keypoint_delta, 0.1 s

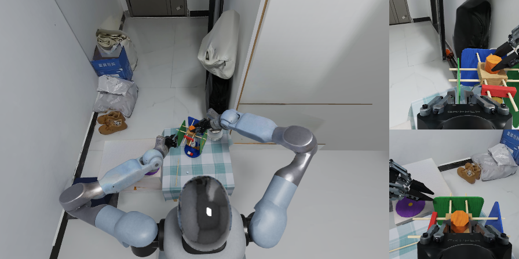R -32 1049 673, -66 71 26, 37 0 93, 32. L -131 1066 637, 29 55 78, 94 0 -35, 18. Camera 1327, -1 84 54, 100 2 0

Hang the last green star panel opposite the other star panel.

R500500500511500530488499470 L490479473505500497497500501
